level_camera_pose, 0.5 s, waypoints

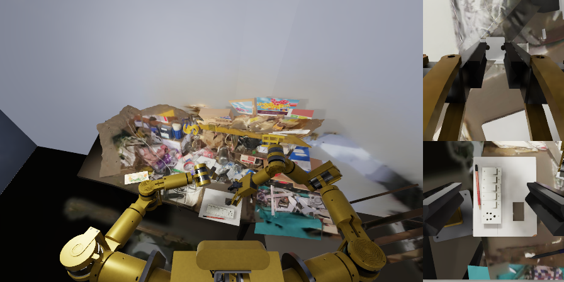R 103 973 462, -43 90 10, 21 -1 98, 70. L 38 1169 692, 23 90 38, 85 0 -52, 19. Camera 1198, 1 75 66, 100 -1 0
R526743366457590510521499598070 L510792423523590538585500448019

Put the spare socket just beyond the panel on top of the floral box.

R525744365457590510521500598070 L509786423523590536585500447012
